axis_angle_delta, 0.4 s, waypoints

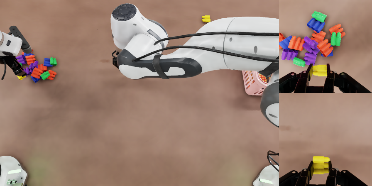R 436 51 75, 1 -1 -100, 7 -100 1, 36. L 418 521 77, 0 2 -100, -77 -63 -1, 36. Camera -2 0 892, 38 1 -93, 3 -100 0

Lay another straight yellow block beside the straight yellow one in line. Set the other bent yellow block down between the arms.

right position: -0.7 -0.3 2.3; rotation: 0.83 0.02 -0.56 0.8; gripper: 0.0
left position: -0.4 -0.5 2.2; rotation: -1.00 -0.10 -0.01 0.8; gripper: 0.0
